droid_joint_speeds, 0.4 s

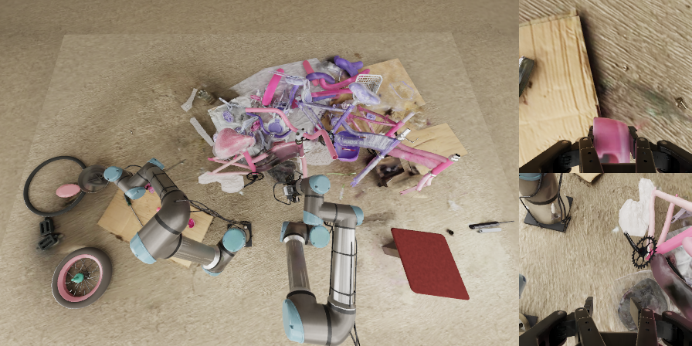R joints 81 -132 127 -88 -74 71, 249 -58 272, 9 26 -96, 97 17 14, 54. L joints 138 -59 91 -122 -90 175, 334 803 67, 0 1 -100, 80 -60 0, 44. Camera 94 113 1248, 25 -3 -97, -3 -100 2

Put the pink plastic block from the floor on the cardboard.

[0.00, 0.00, 0.00, 0.00, 0.00, 0.00, 0.38, 0.21, -0.02, 0.02, 0.02, -0.01, 0.06, 0.95]
